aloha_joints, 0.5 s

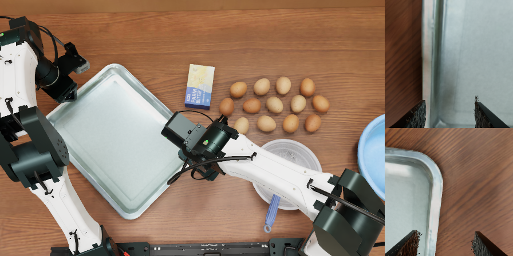R joints 52 100 73 -53 4 91, 226 18 97, 16 8 -98, -63 -76 -17, 41. L joints 18 130 115 -76 5 60, 424 371 91, 2 -9 -100, -67 -74 5, 41. Camera 27 33 898, 34 0 -94, -3 -100 -1
[0.310, 2.268, 2.013, -1.320, 0.089, 1.051, 0.44, 0.912, 1.750, 1.272, -0.933, 0.072, 1.594, 0.43]

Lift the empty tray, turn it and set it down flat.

[0.379, 2.312, 2.071, -1.336, 0.083, 1.182, 0.43, 0.993, 1.832, 1.337, -0.910, 0.121, 1.781, 0.42]
